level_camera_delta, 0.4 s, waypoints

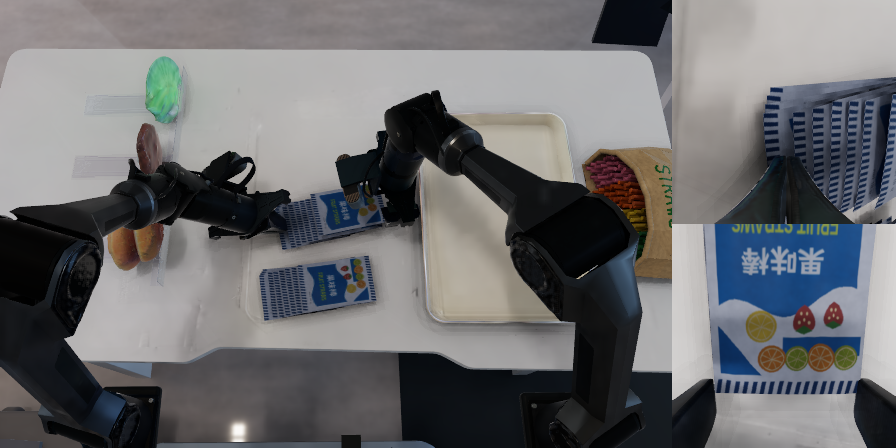R 68 823 364, -10 99 -5, -21 2 98, 72. L -103 838 328, 56 82 12, 80 -57 16, 0. Camera 857, -1 93 36, 100 1 0

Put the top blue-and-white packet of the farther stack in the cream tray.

R551467516501506498494 L500503497499501502500
